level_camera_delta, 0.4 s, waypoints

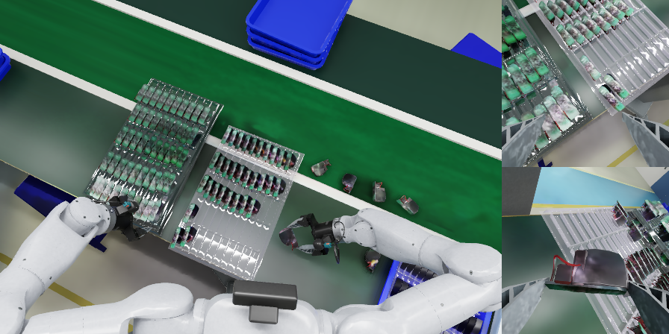R 153 1137 175, -80 60 -2, -41 -53 74, 77. L -328 1053 219, 35 91 23, 55 0 -84, 82. Camera 1258, 1 94 35, 100 -1 0

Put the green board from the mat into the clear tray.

R437498505538447503483 L500500500500500500501
